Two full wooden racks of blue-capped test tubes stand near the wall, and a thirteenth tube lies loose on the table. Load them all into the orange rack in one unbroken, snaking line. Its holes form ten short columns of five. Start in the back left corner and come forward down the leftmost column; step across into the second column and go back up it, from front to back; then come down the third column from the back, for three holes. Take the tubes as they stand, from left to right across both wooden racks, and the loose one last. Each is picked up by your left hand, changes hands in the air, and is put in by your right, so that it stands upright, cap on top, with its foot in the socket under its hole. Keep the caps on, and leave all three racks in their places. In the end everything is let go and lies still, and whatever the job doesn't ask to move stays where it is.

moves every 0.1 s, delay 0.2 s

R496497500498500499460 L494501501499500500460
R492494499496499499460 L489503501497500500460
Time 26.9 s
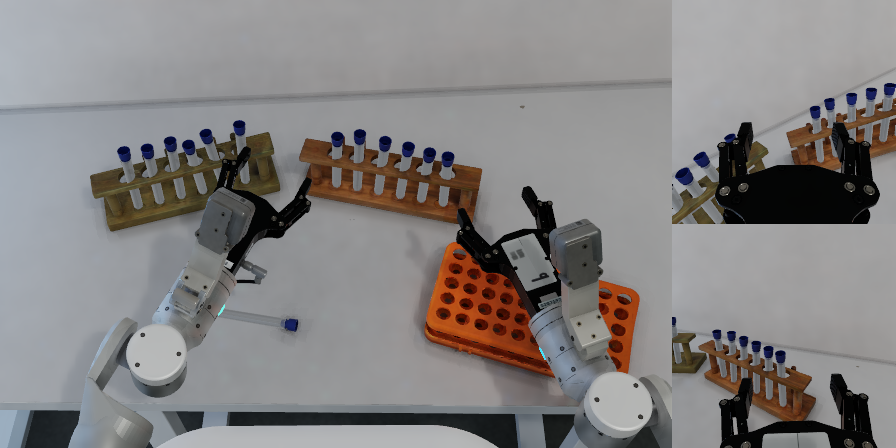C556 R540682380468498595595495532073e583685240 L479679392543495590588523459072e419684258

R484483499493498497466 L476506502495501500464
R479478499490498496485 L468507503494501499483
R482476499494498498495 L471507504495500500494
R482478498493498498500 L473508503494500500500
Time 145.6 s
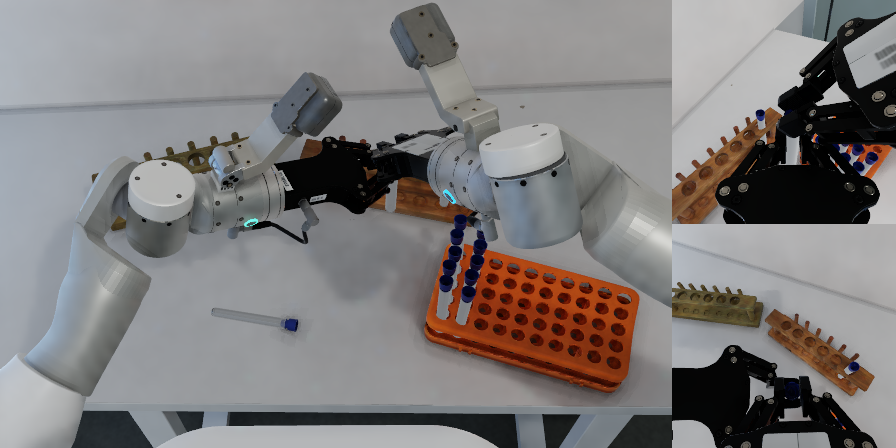C556 R510659381466564569590500544014e602636299 L514665380586529542544500410012e417669287

hold
L501499500500500500514
L501499500500500500513
L501499500500500500510
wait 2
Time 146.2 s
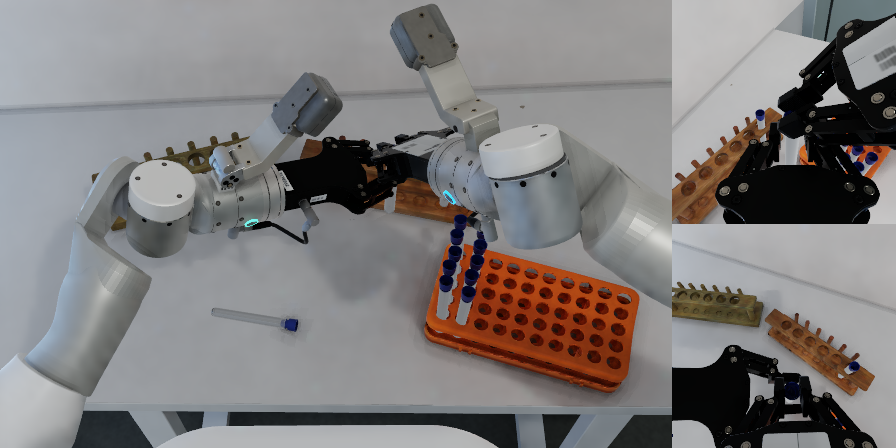C556 R510659381466564569590500544014e602636299 L514665380586529542544500410022e417669287

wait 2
L495499498
L491497495
R506500500 L486499495499499500500
R511501499 L486502495499498500500
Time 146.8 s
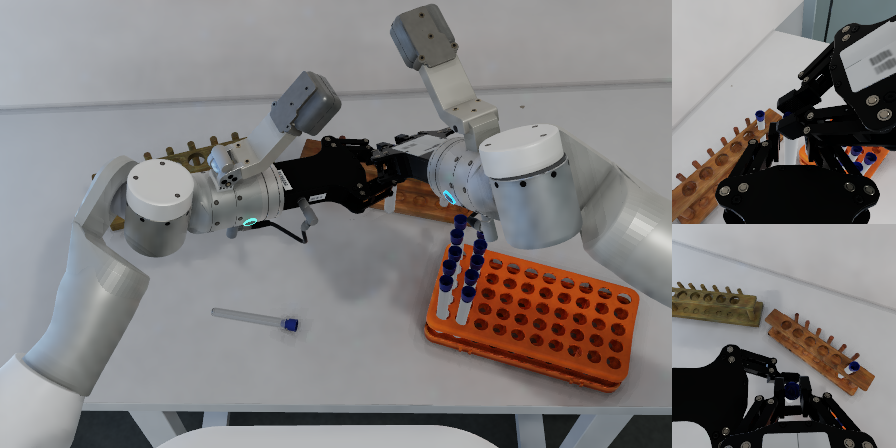C556 R510659381466564569590500544014e603636299 L513664380586529542544500410023e417669287

R524502498 L495511502500496501500
R532502497 L505519509500494500500
R526501498 L508516506499496500500
R525502497 L510521508499495500500
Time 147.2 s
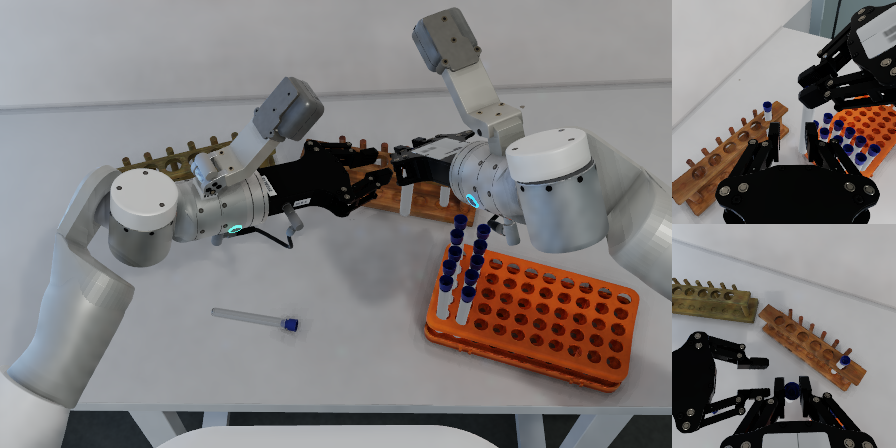C556 R517660380465564568589500545014e607636295 L510666380584529547549500413023e415670284

R531502496 L512525514500492500500
R537503497 L516530513499492500500
R532502497 L516529513499492499500
R528503497 L516529514499492499500
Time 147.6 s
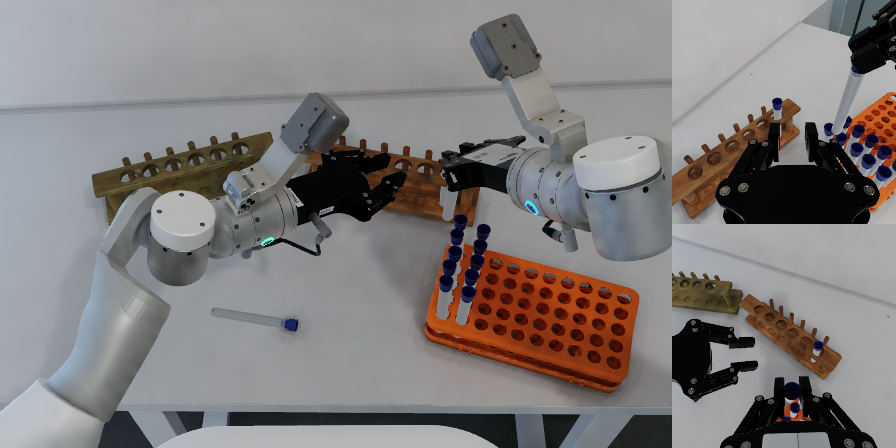C556 R529661379465564568589500545014e615634287 L514674385578529555557501418023e421674283

R525502497 L515528512498492500500
R516501498 L510518507499495500500
R509500499 L509515505499497500500
R506500499 L507516507499496500500
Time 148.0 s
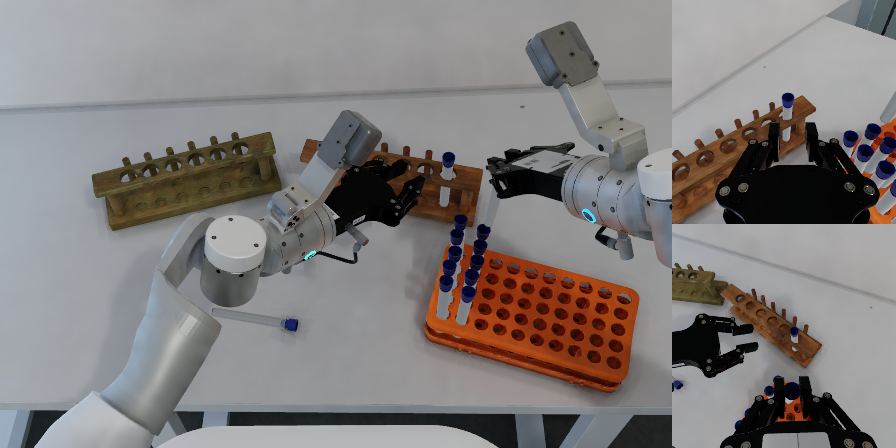C556 R539662377466564568590500544014e621632279 L520684391572529563566500425023e429678283

R506500499 L508515506500496500500
R505500500 L506513505500497500500
R503499500 L505511503499498500500
R503499500 L503509503499498500500
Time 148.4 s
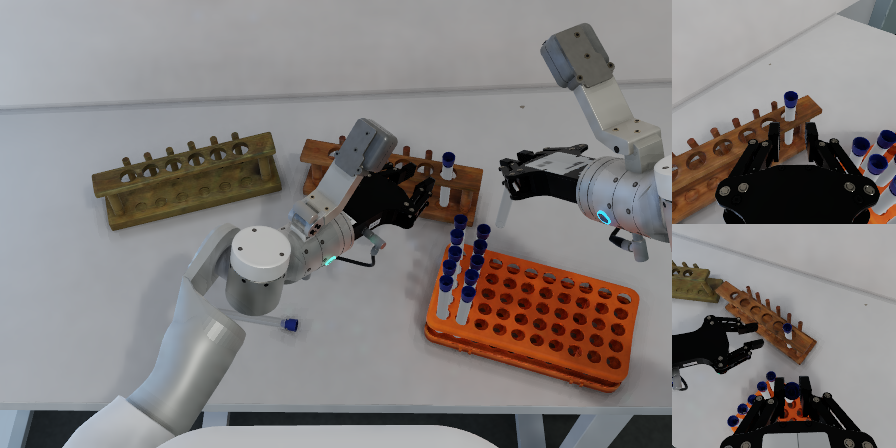C556 R542662377466564568590500544014e623631277 L523689394568529567570500429023e434679283

R502500500 L502506501
L502507501500499500500
L503508503500498500500
L503509503
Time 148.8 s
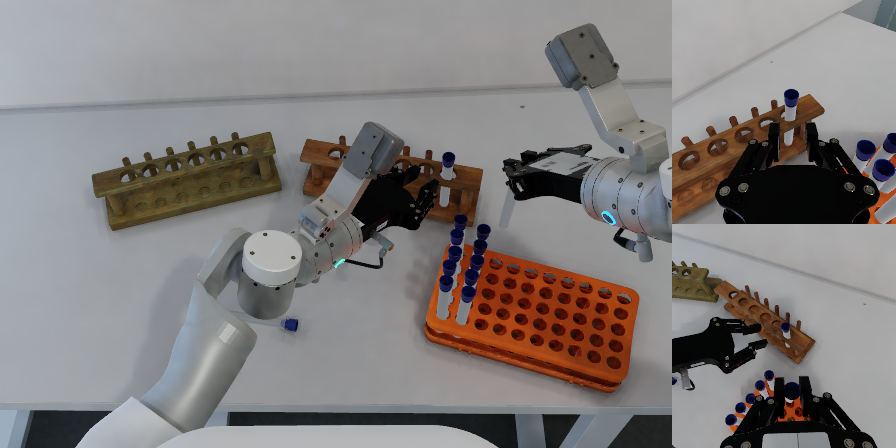C556 R543662377466564568590500544014e623631277 L524691395567529569572500430023e436679283

L503507502499499500500
L501505501
L501502500
L499502500
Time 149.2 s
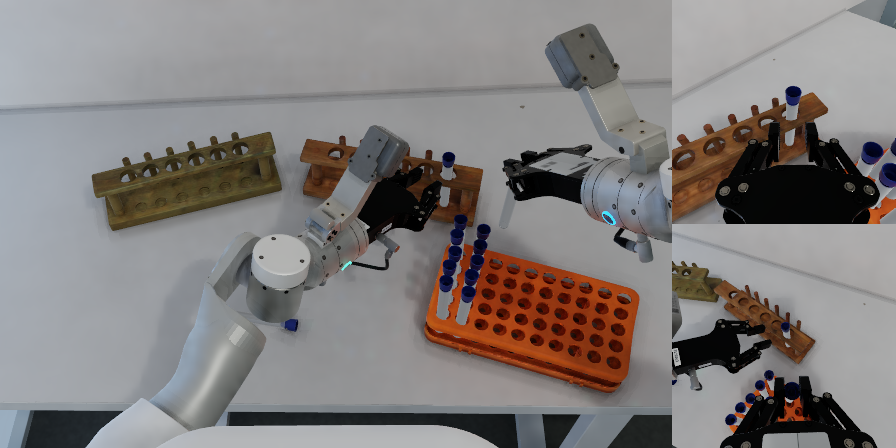C556 R543662377466564568590500544014e623631277 L525693396565529570573499432023e438680283

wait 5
R500506500500500499490 L504503504
R501513499 L508504509
R499526498 L513503512
R500535498498500499490 L514503514
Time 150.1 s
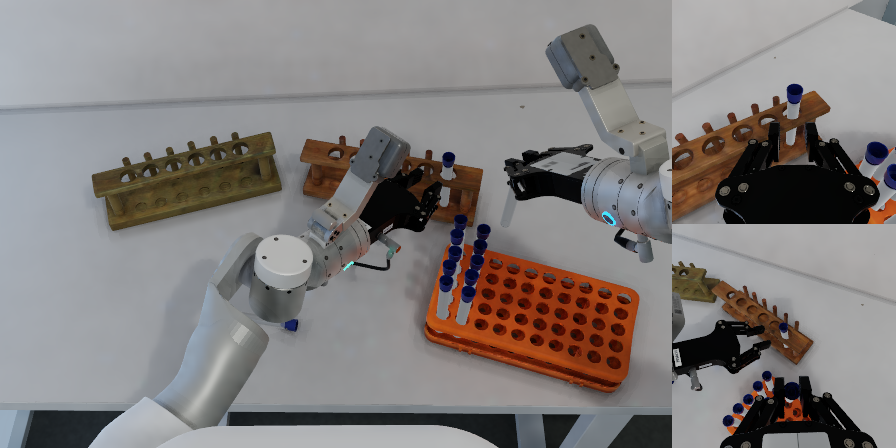C556 R543663377466564569590499544014e623632276 L526695397565530570574499432023e439679284

R500533498 L512503511
R500531499 L510502510
R500533499 L510502510
R500534498 L507500506500500500477e501493509
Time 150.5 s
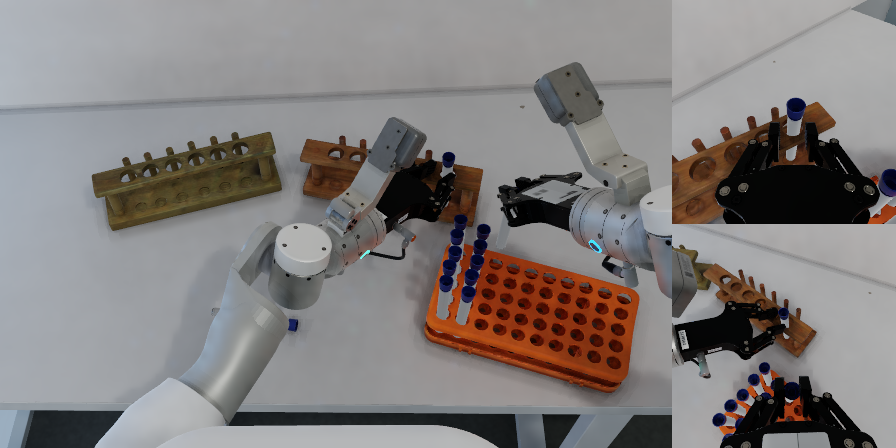C556 R543674377467565569590499544014e623634275 L530697402565530570574499432023e444677288

R499531498 L503498502500500500477e495495506
R499526499 L499499501501500501489
R500524499 L500499501501500500490
R500519499 L501493501500500500490
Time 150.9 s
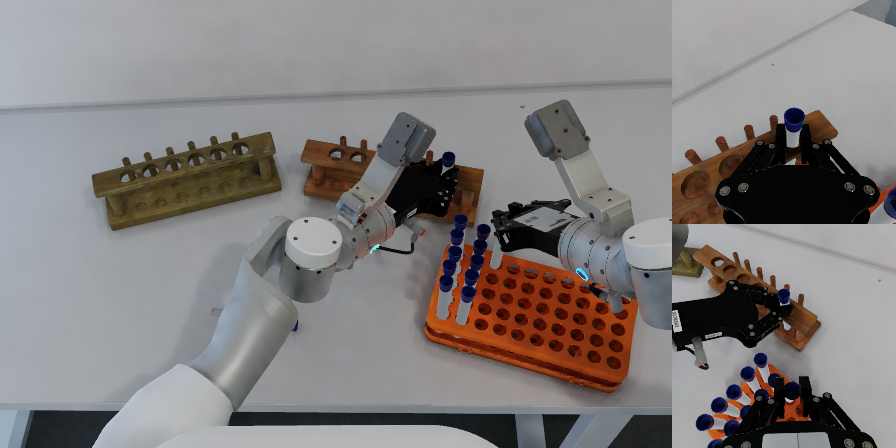C556 R543686377467565568590499544014e622637275 L532697404565530570573499432012e445675291

R500516499 L502488502
R500509499500500500514 L501473501
R500504500500500500506 L500464500e489493507
L499472500e490493506
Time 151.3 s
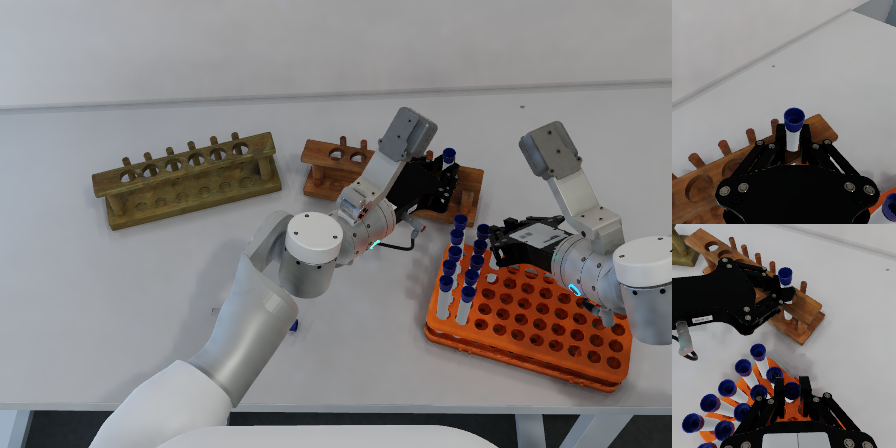C556 R543693377467565568590499544015e622639275 L533695404565531570573499432012e445674291

R501496500 L499474500
R501490500 L499469499
R500489501e500502499 L500469501
R497475500500500500506e499500501 L499465500
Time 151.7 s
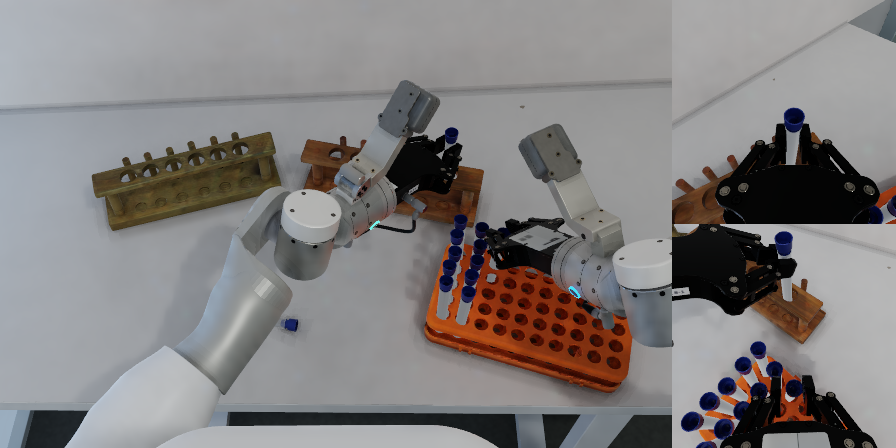C556 R543692376467565568590499545020e622639275 L532684404565531570573499432012e442672294

R492463497500500500506 L498459498500501500490
R486458497 L494463492501504500490
R483463496 L489479486501507500490
R480466494 L485490483500508501490e472495499
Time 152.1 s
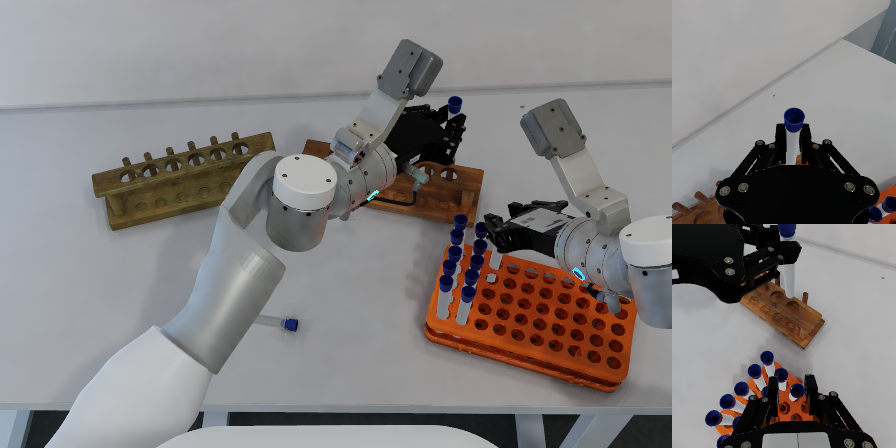C556 R541682376467566568590499544025e622638275 L532670402566531569572499431012e440669296

R487477497 L489493490500504501490e481495500
R487478497 L487496487500506501490
R485473494 L484498477499510501490
R480465494501499501500 L477500476500510502490
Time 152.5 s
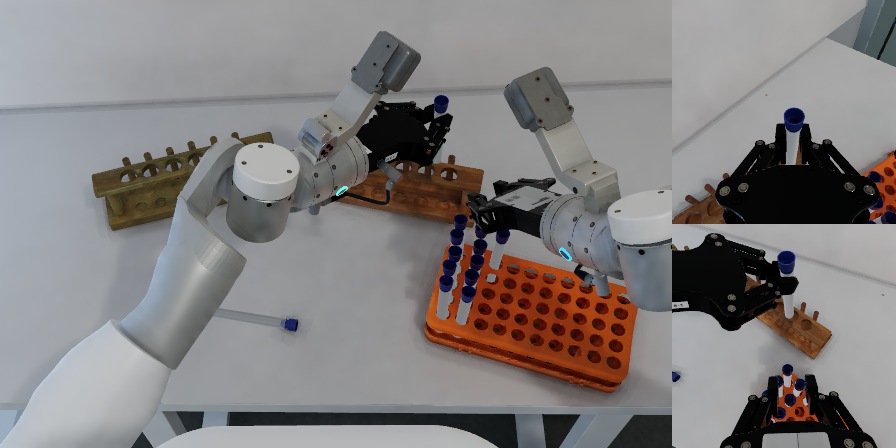C556 R536671374467566568590499544025e620637279 L527666397572531562565499424012e431667296

R487477497 L485500485500506502490
R488478497 L486501485499506502490
R484473494 L485499476499510501490
R484471495502500501500 L483499481500508501490
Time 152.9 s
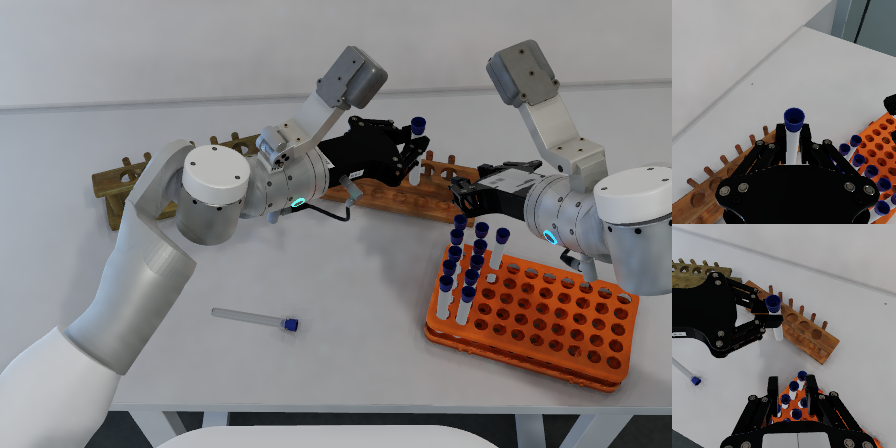C556 R530661372467565568590500544025e617636283 L520666388578534552555500417012e421666293

R488479497 L488499488500506501490
R491485497 L492499489500505501490
R490490500 L495498494
R489496503 L499499498
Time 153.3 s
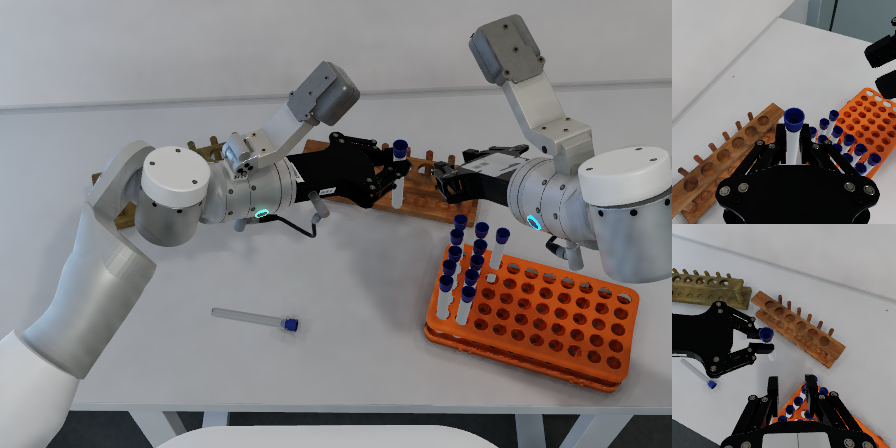C556 R525653370466565568590500544025e615634288 L515666381583536543546499411012e414663291

R487501505
R487502506
R489501505e493494509
R491501504e495493507
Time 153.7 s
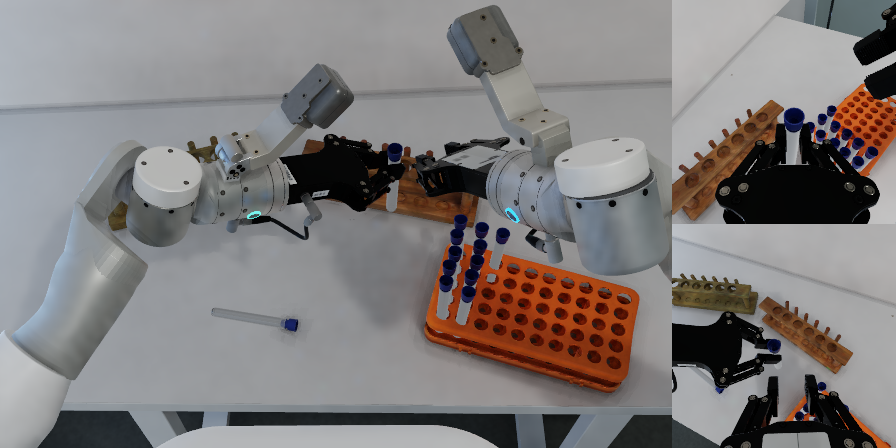C556 R520651371466564568590500544025e611634292 L514666381583536542545500411012e413663291

R492500504
R494500503
R495500503
R495501503
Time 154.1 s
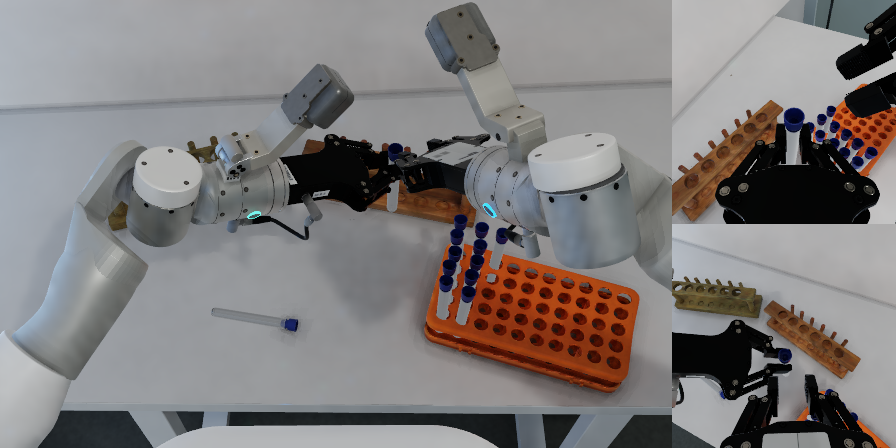C556 R516652372466564568590500544025e609633295 L514666380584536542545500411012e413663291

R494501504
R496500503
R498499502
Re501494501
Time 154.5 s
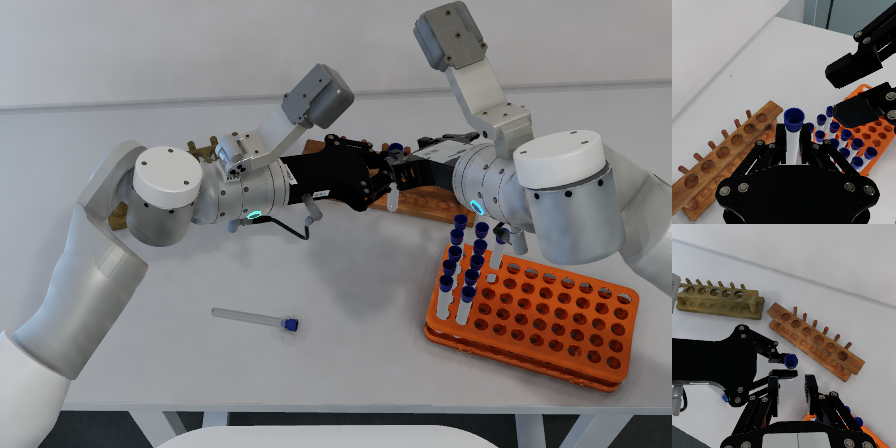C556 R514652373466564568590501544025e607633296 L514665380584536542545500411012e413663291

Re502495500
hold
hold
hold
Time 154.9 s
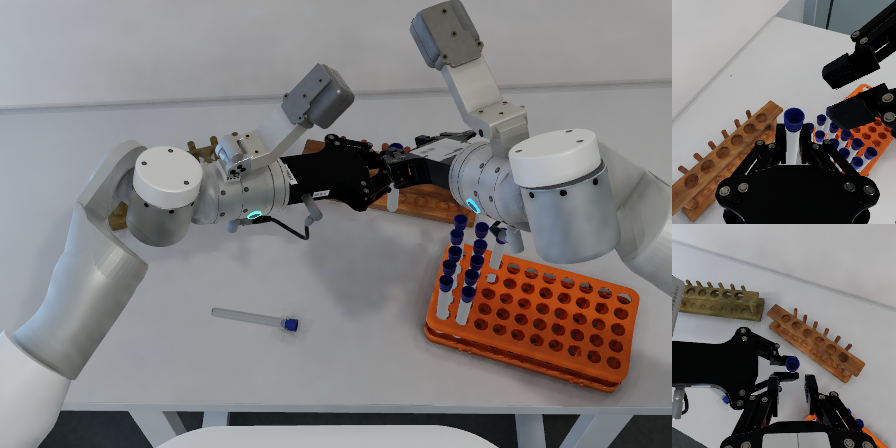C556 R514652373466564569590500544025e607632297 L514665380584536542545500411012e413663291

R499505504
R497509509
R494514512
R493517513
R494515511
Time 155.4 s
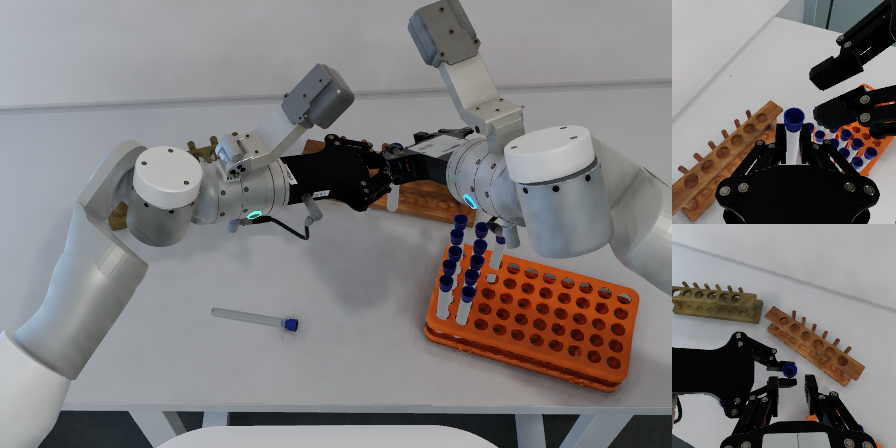C556 R513654376466564569590500544025e606633297 L514665380584536542545500410011e413663291

R494512509
R496507505500499500475
R498504501499499500475
R500502500499500500487
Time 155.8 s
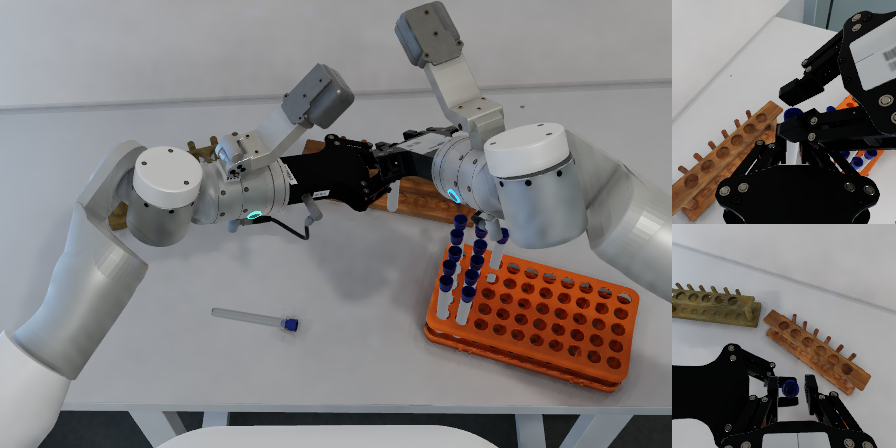C556 R511658381466564569590500544019e603635299 L514665380584536542545500410011e413663291

R500501500500500500487
R500501500500500500487
hold
hold
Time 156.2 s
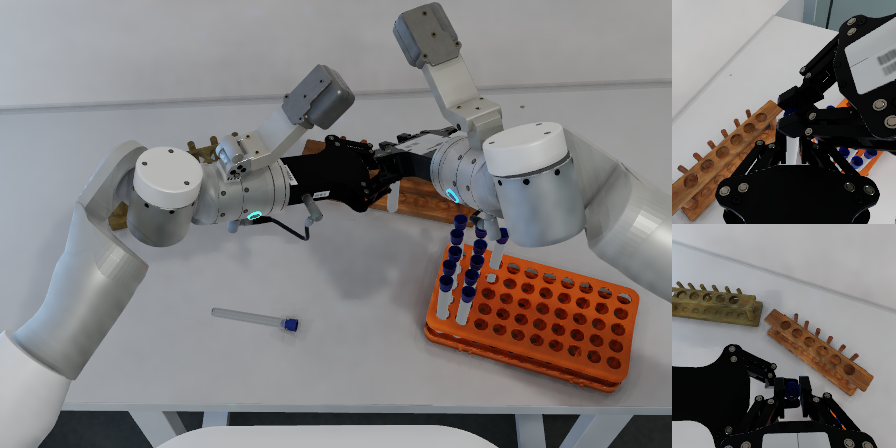C556 R511659381466564568590500545014e603635299 L514666380584536542545500410011e413663291

L500500500500500500514
L500500500500500500513
L500500500500500500510
hold
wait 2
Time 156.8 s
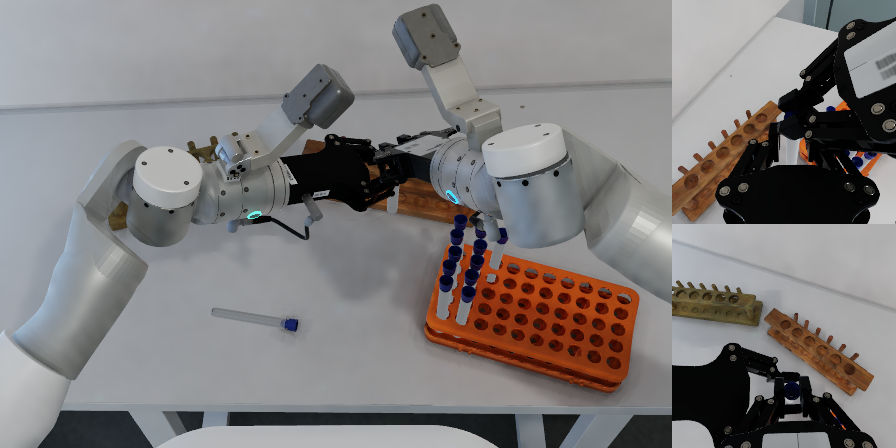C556 R511659381466565568589500545014e603635299 L514665380584536542545500410023e413663291

hold
L495498497499500500505
L490496495499500500505
R505500499 L483498493500501502500
R511500497 L478502490499502505500
R522502493 L478510491499504509500
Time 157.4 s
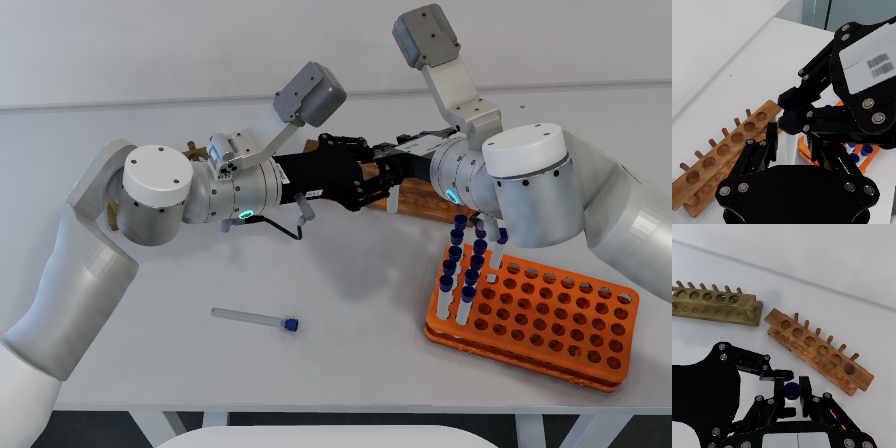C556 R511659381466565568590500545014e604635298 L512664379584536541544500410027e411662290

R530503490 L481516494499506512500
R522503493 L488513498499503509500
R521502493 L488511499499503508500
R528503490 L487515495498505510500
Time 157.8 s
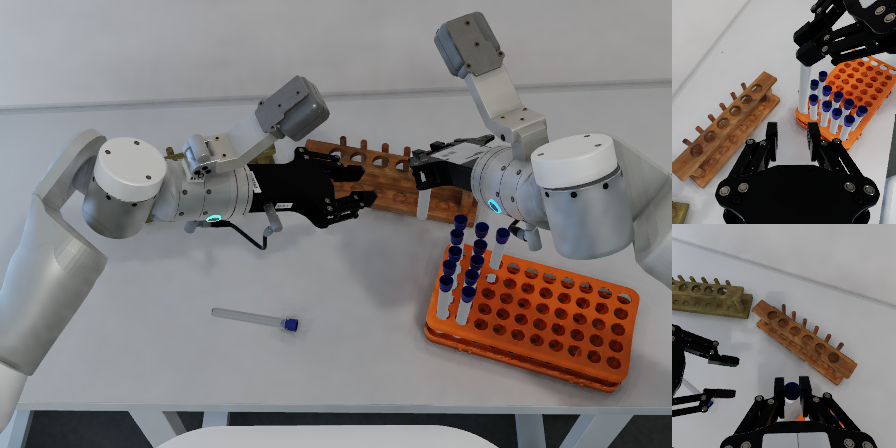C556 R520660379466564568590500544014e611634292 L505668375581547535538503407027e405657290

R533503491 L485516497498504511500
R532504489 L484518496498506513500
R533504489501500499490 L481520494498507515500
R523503493 L486512498499504510500
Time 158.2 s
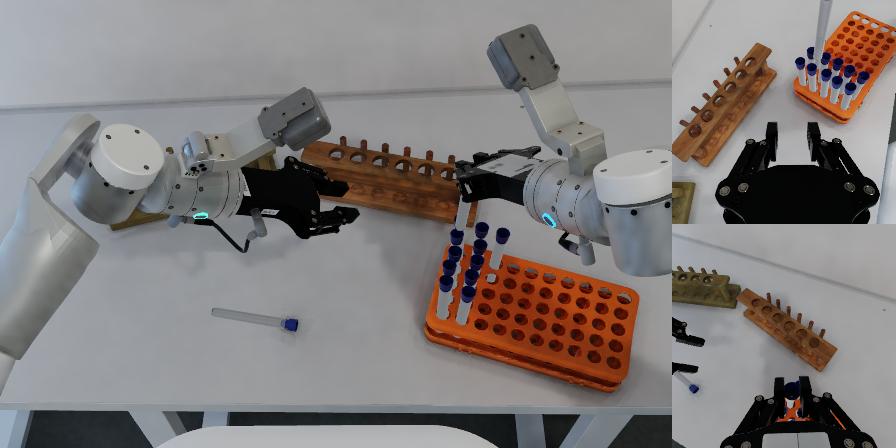C556 R532661375466564568590501545014e618632283 L500674373576559527530506405027e403652292

R512502495 L486514497499504510500
R509501495 L482521494498507514500
R507500497 L479523494498508516500
R501500498 L479522495498508516500
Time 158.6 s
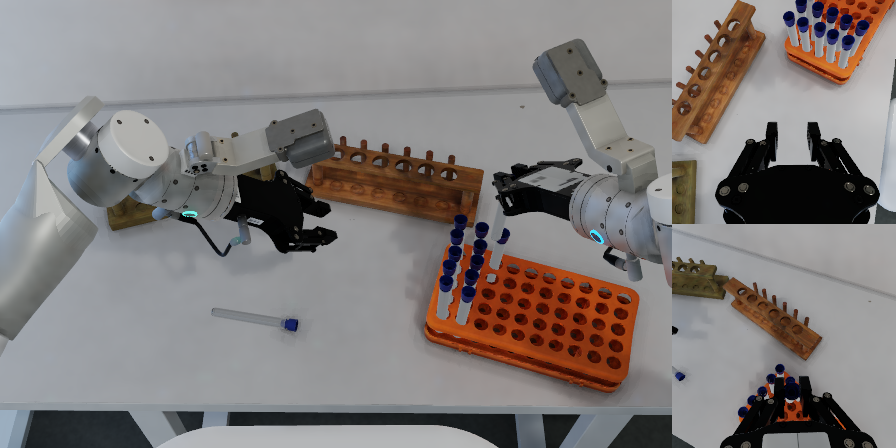C556 R540662372466564569590500544014e624630276 L493682370566572519520508402027e403646295

R498500498 L480522493498508516500
R498500499 L480522493498508516500
L481522493497508516500e504477511
L481522494497508516500e505475512
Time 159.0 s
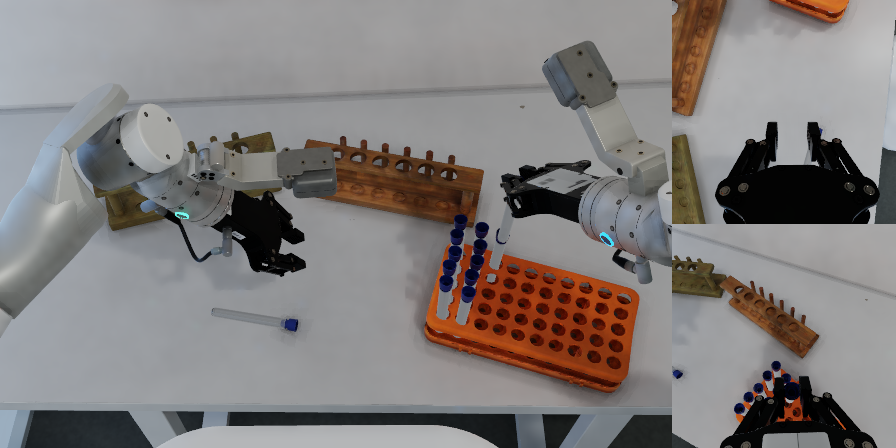C556 R542662372466564569590499544014e625630274 L485691367549587510505509401027e403639298

L480519495499508516500
L483517495499506513500
L488514495498505510500
L490511497499504508500e506482507
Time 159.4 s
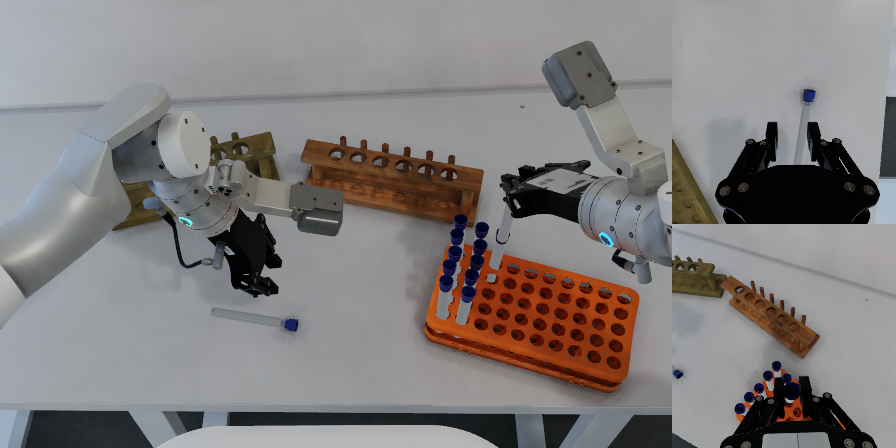C556 R542662372466564569590499544014e625630274 L477700365529596503492505400027e406631303

L492509498499503507500e505479507
L490507500500503507500
L493506500500503505500
L494505499499502504500
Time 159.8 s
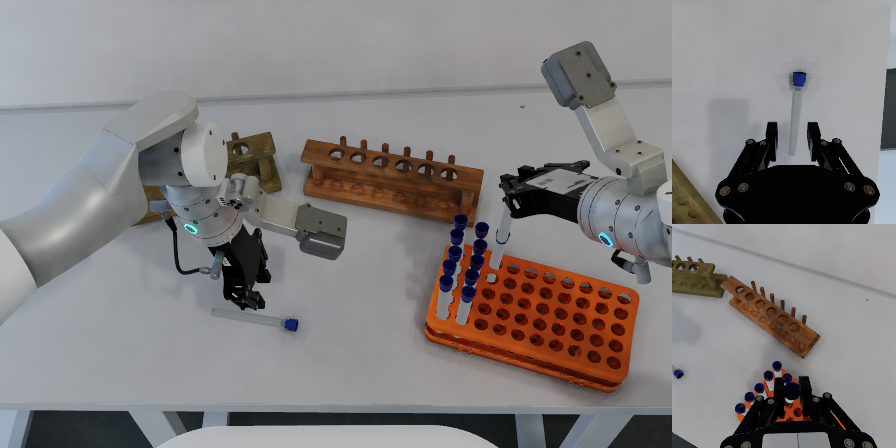C556 R541662372466564569590499544014e625630274 L473704363518598500486502401027e408626305

L496504499e504486504
L496504499500501503500e504483504
L492504501501502505500
L496503500500502503500
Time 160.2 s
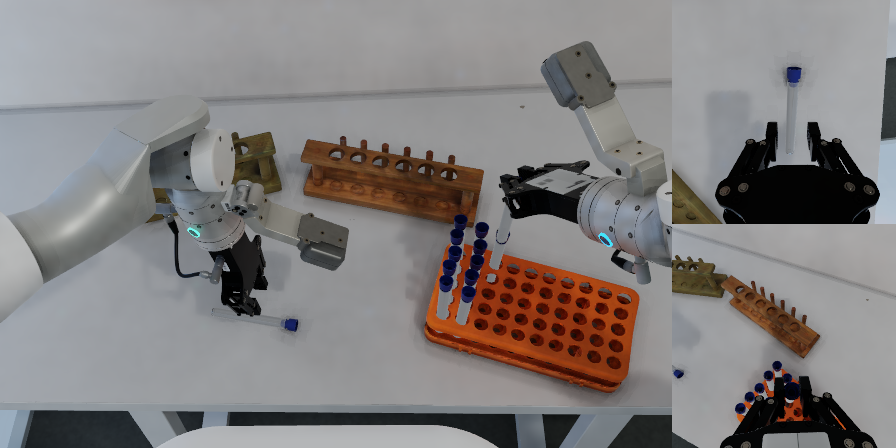C556 R541662372466564569590499544014e625630274 L471706362514599498484500401027e410623306

L499502500
Le502494501
Le501494501
L498499502
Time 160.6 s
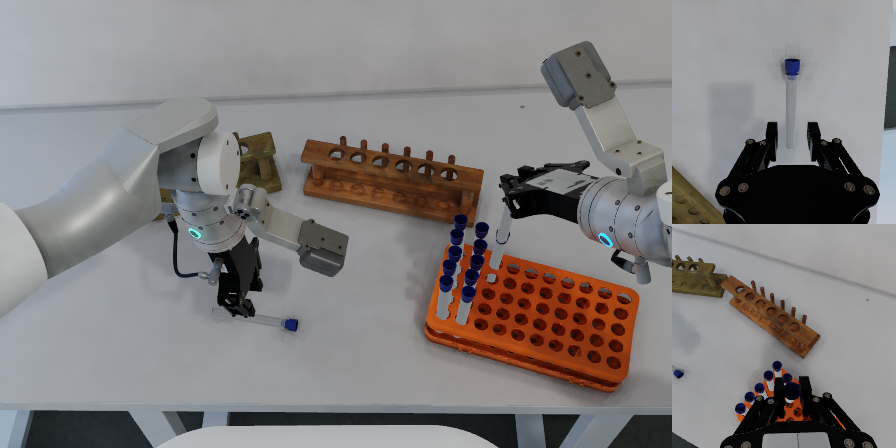C556 R541662372466564569590499544014e625630274 L470707362511599498482500402027e411621307

hold
hold
hold
hold
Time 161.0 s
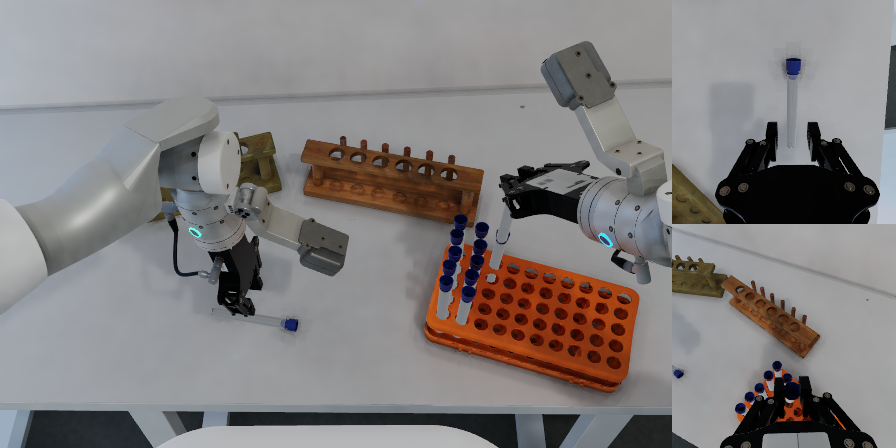C556 R541662372466564569590499544014e625630274 L470707362510599498482500402027e411620307

hold
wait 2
R500507500 L501507500
R501514499499500499490 L502514499
R500527498 L502520497
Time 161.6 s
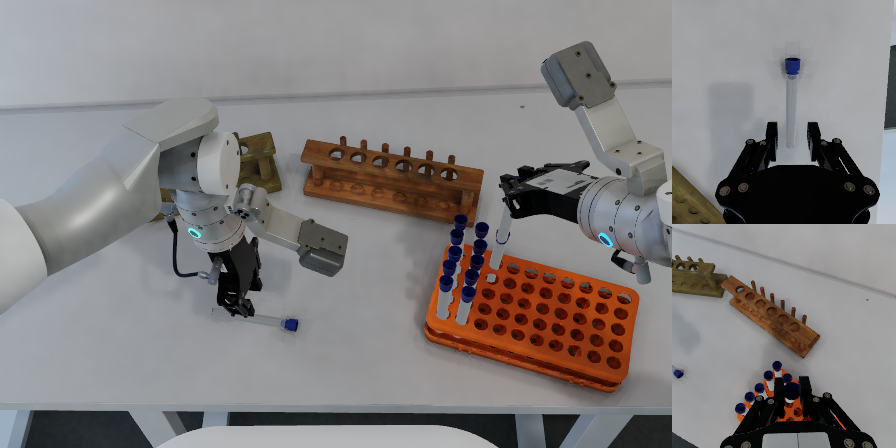C556 R541662372466564569590499544014e625630274 L470708362510599498482500402027e411620307

R500534500 L502521497499501500500
R501533499 L502518497e507500504
R501531499 L502515497e507497504
R501532500 L500513500
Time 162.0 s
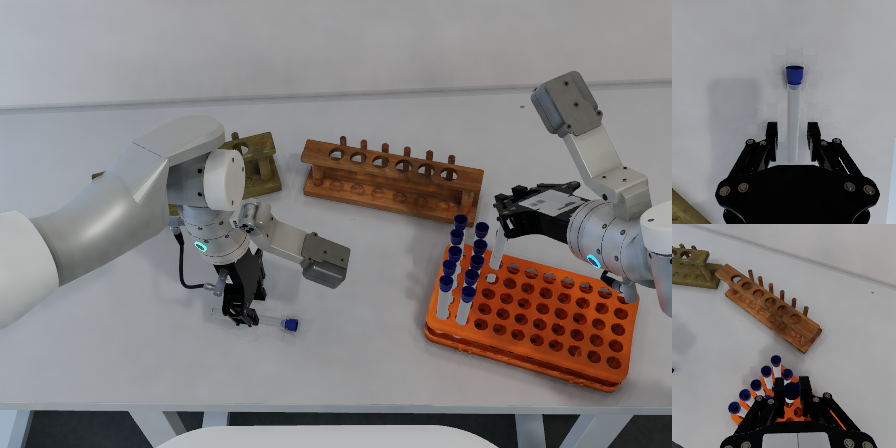C556 R541672372467564569590499545014e624632273 L471715362511599498481500402027e412623308

R501534499 L501512500
R501532499 L502513498
R501527498 L501508498500501500473
R501524498 L501504498500501500473
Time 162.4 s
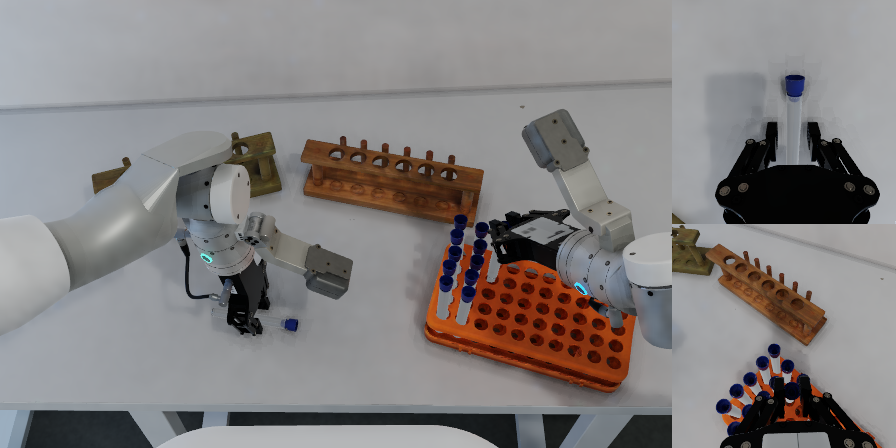C556 R541684372467564569590499544014e624635273 L471720362510599498481500402027e414623309

R501519500 L500502498499500500486
R501516500 L501502498499500500490e503495502
R501509500499500500514 L501495498499500500490e502491501
R501504500499500500506e499505498 L500487499500501501490
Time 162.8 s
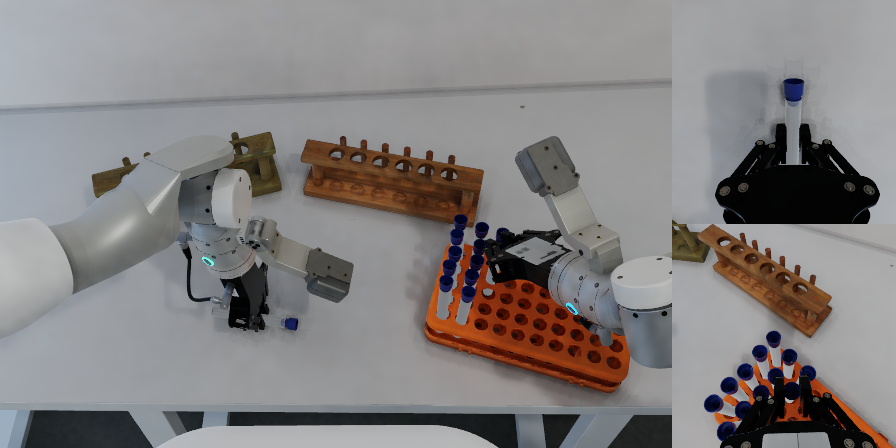C556 R541692372467565569590499545014e623638273 L472721362511599498481500402011e415623309

R501497500e500504497 L503475501501499498490
R501490500 L505466502501498495490
R500492500 L504476502501499496490
R498480501501500500506 L508481505501497491490
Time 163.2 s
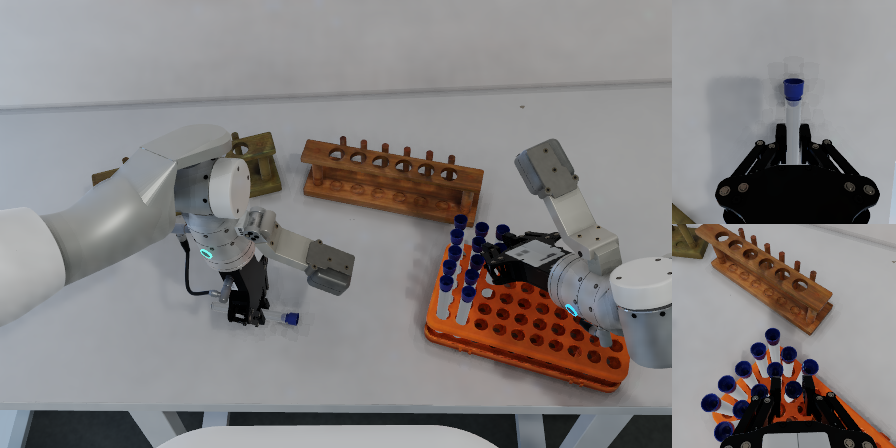C556 R541692371467566568590499545020e623639272 L472714361512599498481500402011e413620309

R496466501501500500506 L515480506502495485490
R488460504 L514481508503494484490
R482465504 L512486504501495486490
R478469502 L511489503501496488490e489503492
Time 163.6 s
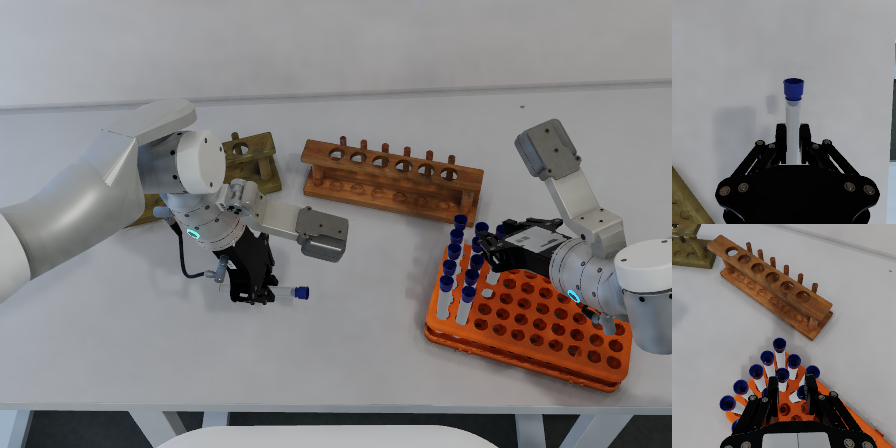C556 R540683371467566568590500544025e623637274 L477705364527596502487506401011e408618306

R478469503 L512489504501496488490
R478468503 L512488505501495487490
R478468503 L511488505502495487490
R479469503 L511489504502496488490
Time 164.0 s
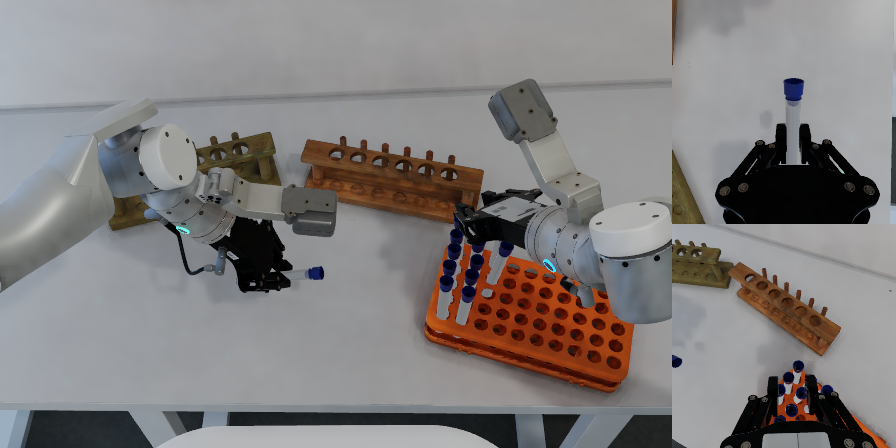C556 R531672372467566568590499544025e619637281 L482700366545589506494509401011e403621302

R479469503501500501500 L513488504501496487490
R480470504 L512489504501496487490
R480470504 L513487505501495486490
R479469504 L515485506501494484490
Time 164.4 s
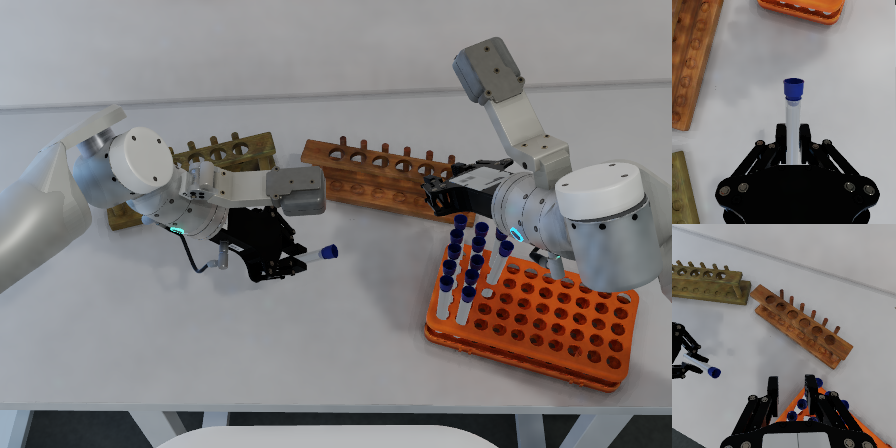C556 R522660372466565568589500545025e613636289 L487694368560579511502512401011e400624299

R486477504 L511490504501496489490
R492485503 L511490503501496488490
R494489502 L517484506502494483490
R496492502 L516484507502493482490
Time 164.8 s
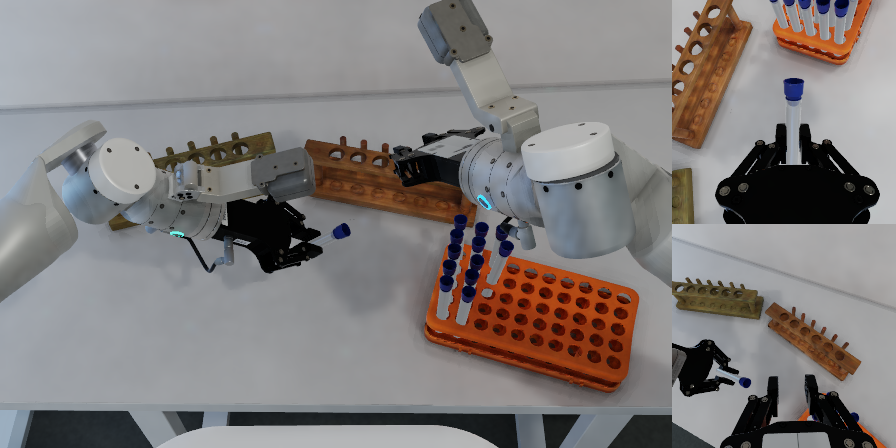C556 R515650373466565568589500545025e607633296 L492689371573566517511513402011e397628296

R499497502e503490500 L517483506502494482490
R501500502e505490499 L517483506502494481490
R502500502 L517484506502494481490
R502500502 L517485506501494482490
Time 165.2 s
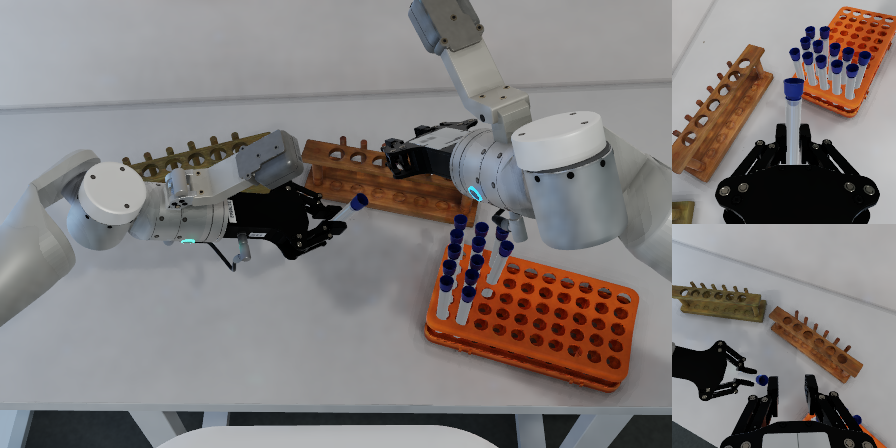C556 R513648373466565568589500545025e606630298 L499681374586544527523513404011e396634294

R502500502 L518484506501494482490
L517484507502494482490e508523498
L514488506501495485490e508522498
Re503493499 L511491504500496488490
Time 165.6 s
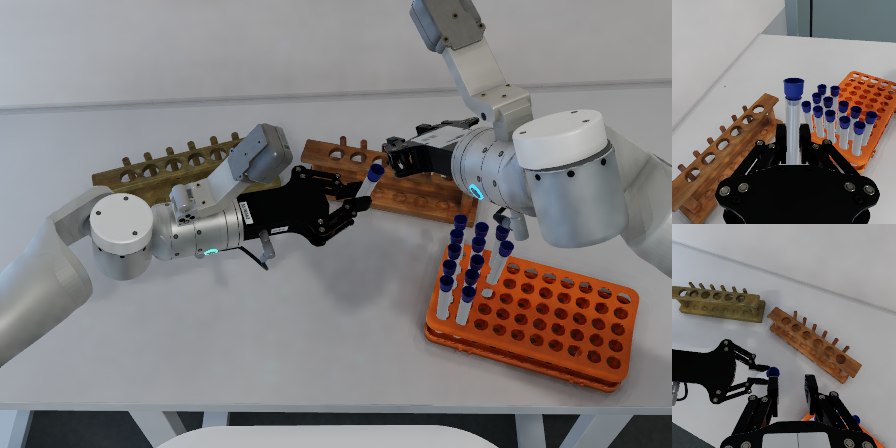C556 R514648373466565568589500545025e607629297 L506673377592519535535508406011e397641292

Re504492499 L510492504500497490490
L508494504500497492490
L507495503500497493490
L506495502500498494490
